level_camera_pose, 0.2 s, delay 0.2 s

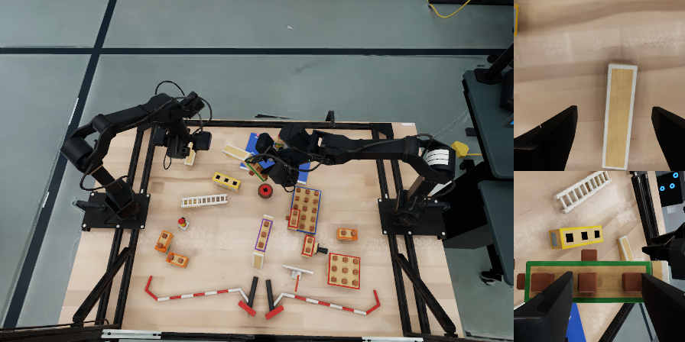R 4 854 416, -78 62 6, -57 -75 34, 45. L -245 940 523, 4 100 -1, -99 4 13, 53. Camera 1034, 0 91 42, 100 0 0
R501714354422562506443425534045 L439735381504600499401504513053

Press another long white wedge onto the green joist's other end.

R501713354422562506443425534000 L438738381503600499401503514053
